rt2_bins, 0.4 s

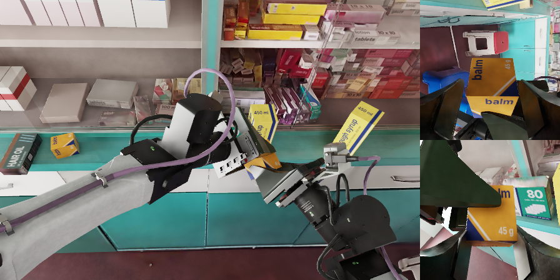R 296 -119 1126, 84 53 13, 53 -73 -44, 49. L 320 -103 1134, 52 -74 -43, -10 -55 83, 72. Camera -8 14 1591, 63 -4 -78, -2 -100 3

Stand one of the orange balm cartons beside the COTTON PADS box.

0 128 128 128 128 128 128 123 128 128 128 128 128 127 80
